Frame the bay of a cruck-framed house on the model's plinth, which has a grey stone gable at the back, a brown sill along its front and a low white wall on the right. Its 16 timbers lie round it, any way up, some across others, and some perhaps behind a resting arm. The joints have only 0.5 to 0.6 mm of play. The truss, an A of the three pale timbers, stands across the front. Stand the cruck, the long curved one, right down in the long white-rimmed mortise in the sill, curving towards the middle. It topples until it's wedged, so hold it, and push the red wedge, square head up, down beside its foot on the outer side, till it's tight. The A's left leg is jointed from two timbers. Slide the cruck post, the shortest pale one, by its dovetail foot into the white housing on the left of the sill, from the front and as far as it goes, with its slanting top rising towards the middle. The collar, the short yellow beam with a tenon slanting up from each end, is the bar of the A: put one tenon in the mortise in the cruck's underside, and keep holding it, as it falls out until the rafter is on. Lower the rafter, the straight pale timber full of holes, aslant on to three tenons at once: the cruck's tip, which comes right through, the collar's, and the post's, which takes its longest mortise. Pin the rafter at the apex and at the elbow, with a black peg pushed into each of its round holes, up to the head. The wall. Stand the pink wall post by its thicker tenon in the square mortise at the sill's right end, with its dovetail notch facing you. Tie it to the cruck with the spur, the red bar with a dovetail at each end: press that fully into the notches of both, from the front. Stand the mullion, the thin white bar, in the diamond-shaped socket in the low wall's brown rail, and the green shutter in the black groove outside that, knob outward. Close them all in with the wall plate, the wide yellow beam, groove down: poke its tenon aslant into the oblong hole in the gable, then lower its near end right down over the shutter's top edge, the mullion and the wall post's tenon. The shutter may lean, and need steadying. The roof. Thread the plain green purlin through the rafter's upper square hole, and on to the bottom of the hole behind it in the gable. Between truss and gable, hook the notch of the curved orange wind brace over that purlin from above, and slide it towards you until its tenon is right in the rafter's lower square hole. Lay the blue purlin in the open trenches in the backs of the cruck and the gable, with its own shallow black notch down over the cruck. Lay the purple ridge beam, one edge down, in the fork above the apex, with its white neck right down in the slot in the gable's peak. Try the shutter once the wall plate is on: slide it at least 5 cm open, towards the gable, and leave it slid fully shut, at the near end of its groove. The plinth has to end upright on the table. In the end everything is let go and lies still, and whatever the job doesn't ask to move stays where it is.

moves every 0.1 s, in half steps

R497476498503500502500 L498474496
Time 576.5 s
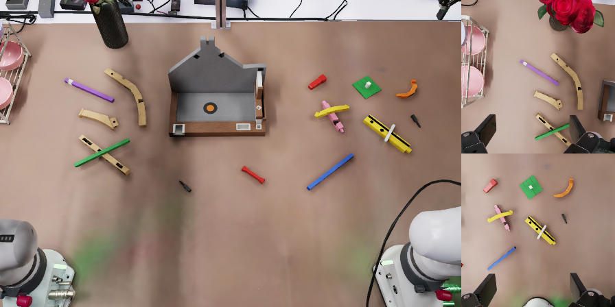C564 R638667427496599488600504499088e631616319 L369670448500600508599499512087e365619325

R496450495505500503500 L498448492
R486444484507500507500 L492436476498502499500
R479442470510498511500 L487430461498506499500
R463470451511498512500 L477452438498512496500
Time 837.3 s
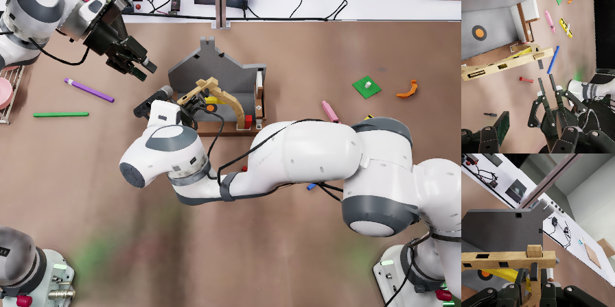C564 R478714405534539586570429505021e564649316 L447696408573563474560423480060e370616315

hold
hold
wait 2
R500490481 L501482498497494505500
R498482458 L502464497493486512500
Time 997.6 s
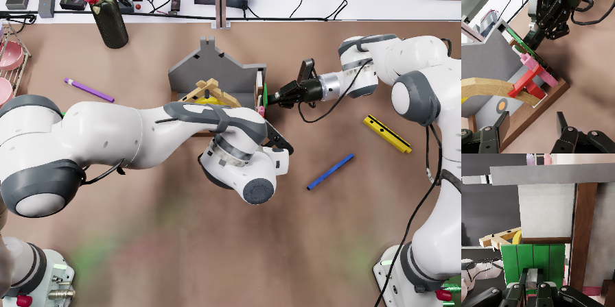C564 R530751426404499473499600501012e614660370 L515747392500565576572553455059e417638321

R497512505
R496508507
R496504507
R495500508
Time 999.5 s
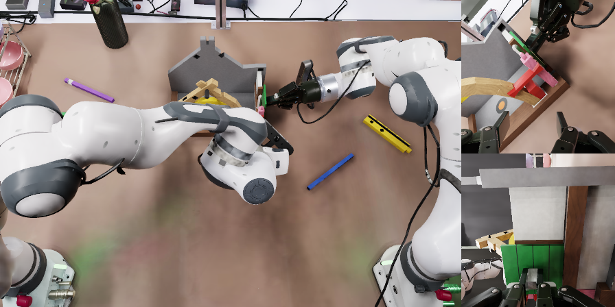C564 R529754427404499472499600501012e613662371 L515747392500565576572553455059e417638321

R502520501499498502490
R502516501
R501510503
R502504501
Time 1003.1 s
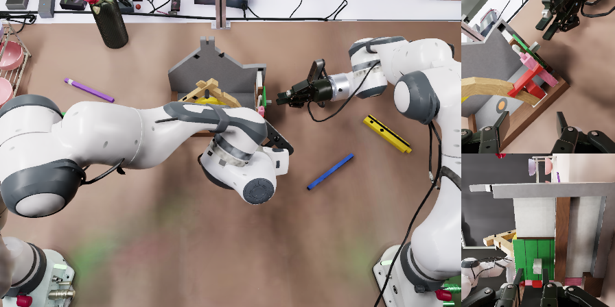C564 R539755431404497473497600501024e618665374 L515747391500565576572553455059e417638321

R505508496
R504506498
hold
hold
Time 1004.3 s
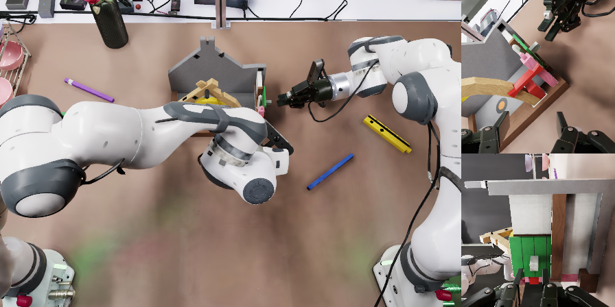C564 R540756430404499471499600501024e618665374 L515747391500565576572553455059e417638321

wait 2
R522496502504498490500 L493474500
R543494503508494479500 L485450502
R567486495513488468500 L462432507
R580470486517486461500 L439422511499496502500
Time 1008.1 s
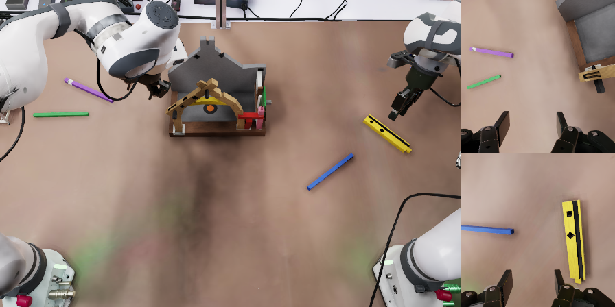C564 R630746409482592466574535557054e627620331 L434717409467593513590535475059e381617314

R531528489513490480500 L420488504492486490500
R525534490513490480500 L416486506490486489500
R526542493514488478500 L415488503490486486500
R530554498515486472500 L404486506489484484500
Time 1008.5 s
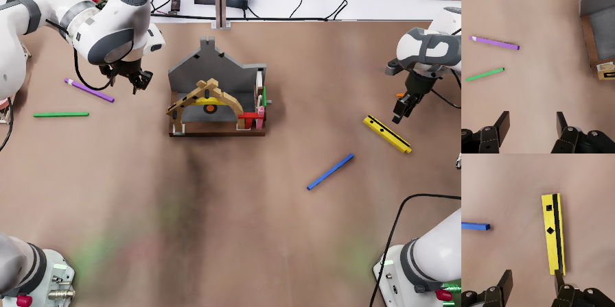C564 R636752411495596471575522562054e627620331 L423715412473596505594528478059e377616312

R519544493511488479500 L420490504491486487500
R513546491510488480500 L415490503492486486500
R511552493509488478500 L416490502493486484500
R514560497512488474500 L406490503494484480500
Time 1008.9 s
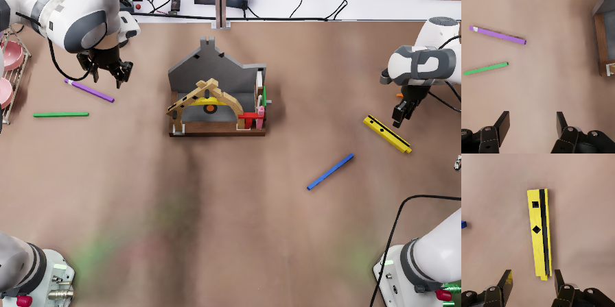C564 R639758411507597477574510566054e625620331 L411713414481598499597519483059e373616311

R509550494507490481500 L423492502495488485500
R504550490506492487500 L420492504497488482500
R505548489504492490500 L419492506498486480500
R506550490504494490500 L410492507498484477500
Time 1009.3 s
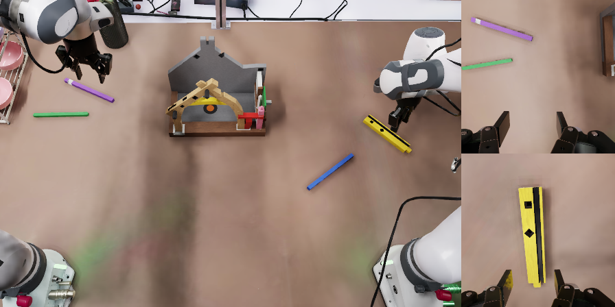C564 R640764411515597480573503569054e623622334 L400711416490599494599509488059e370615309

R505540489503494492500e500508514 L426496505500488481500
R502528489500494496500e504504509 L422496508503486481500
R499516490 L422498508504486479500
R501508491 L412500513506484475500
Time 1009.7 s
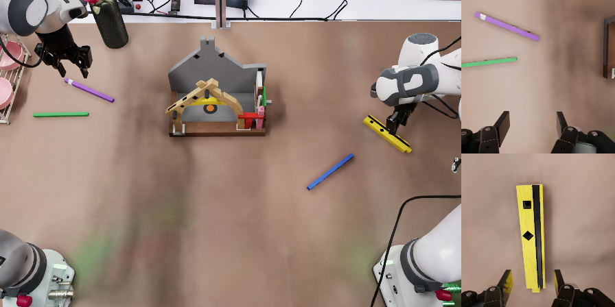C564 R640768411517596480572502569054e623623336 L389710418502600493600498493059e366615308

R503506492 L428502509506488480500
R501506494 L423504510508486479500
R500506493 L423506510509486478500
R498504492 L414508512512484474500
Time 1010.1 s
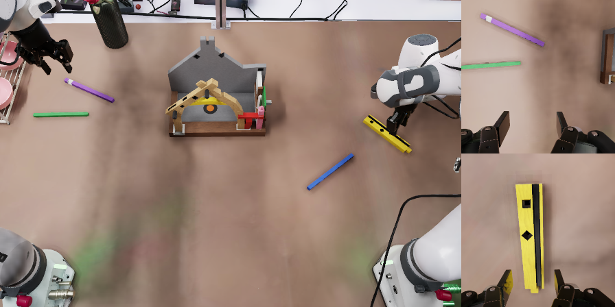C564 R641769411518596481571501570054e623623336 L378710421514599495599486498059e364615308

R500502493 L429510507509486482500
R499498494 L433518505507490488500
R499496497 L446522504507492493500
R498494499 L452526505506494494500
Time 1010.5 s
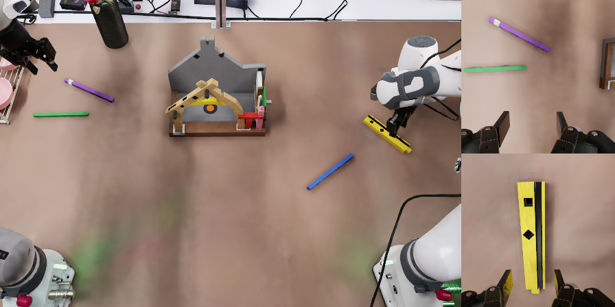C564 R641769410518596481571501571054e623623336 L369711423522598498598478501059e362615308

R498494499 L454528506505492496500
R498494499 L462532507504494498500
R498494499 L471536508503494499500
R498494499 L479538508
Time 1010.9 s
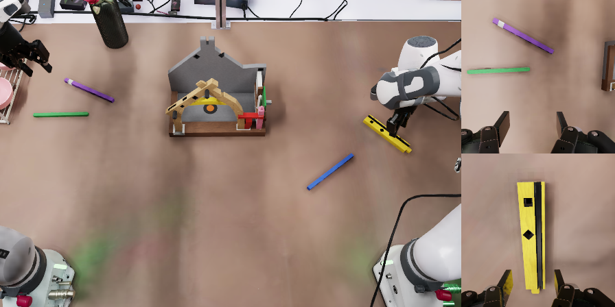C564 R641769410518597481571501571054e623623336 L365713423524597500597476502059e361615308

R498494499 L481540507
R498496499 L481538507
L479538508
L479536508
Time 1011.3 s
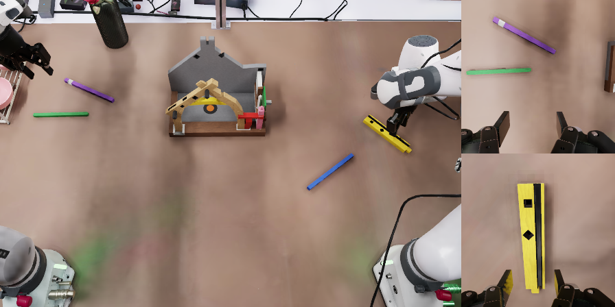C564 R640768410517597481571501571054e623623336 L364716423524597500597476502059e362615309

L480530506
L482526505
L484520507
L485518505
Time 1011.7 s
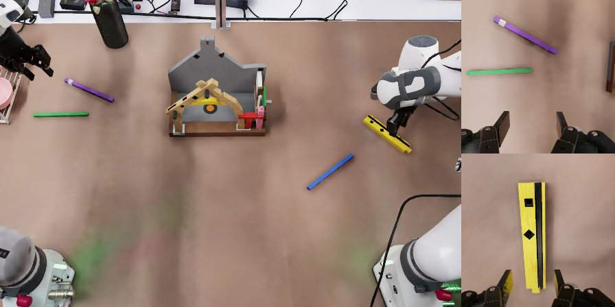C564 R640769410517597481571501571054e623623336 L364718423524597500597476502059e362615310

L485516505
L485516505
L488516504
L492512502
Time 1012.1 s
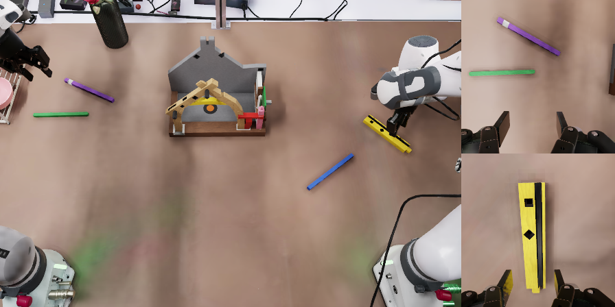C564 R640769410517597481571501571054e623623336 L362719424523597501597477503059e362615310

L497506501
hold
L502496501
L502496501
L502496501
L502496501
L502496501
L502496501
L502496501
L502496501
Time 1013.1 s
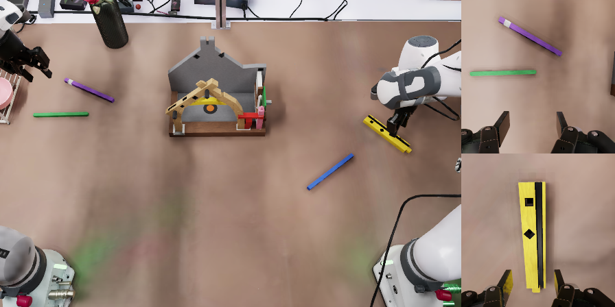C564 R640769410517597481571501571054e623623336 L361720424523597501597477504059e362615311

R503516499500500500513 L502496501
R504532498500500500513 L502496501
R505546496500500500512 L502496501
R507554497
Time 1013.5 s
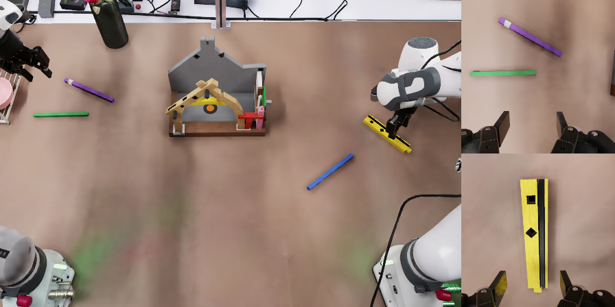C564 R641770409518596480571502571067e623623336 L361720424523597501597477504059e362615311

R506556501
R506556506
R506552509
R505542510
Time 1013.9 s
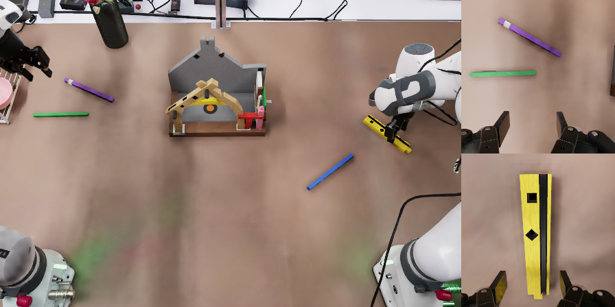C564 R641774408519596480570501571067e622624338 L362720424523597501597477503059e362615311

R504540509
R504540509
R503540511
R504538509
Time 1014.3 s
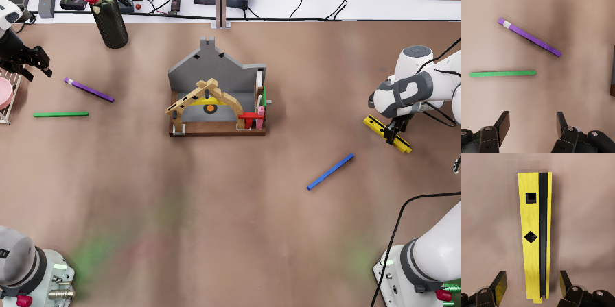C564 R641776408519596480570501571067e622625340 L362720424523597501597477503059e362615311

R504538509
R502536508
R501532510
R501530510
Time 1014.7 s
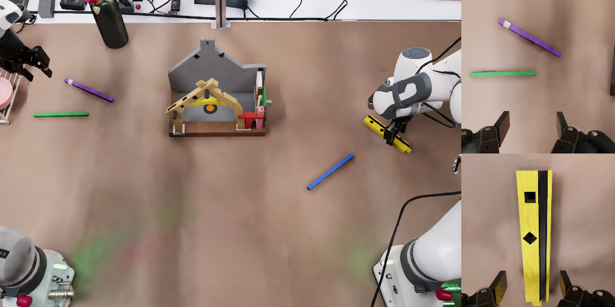C564 R642777407519596480570501571067e621626341 L362720424523597501597477503059e362615311

R501528510
R501528510
R501528510
R500524507
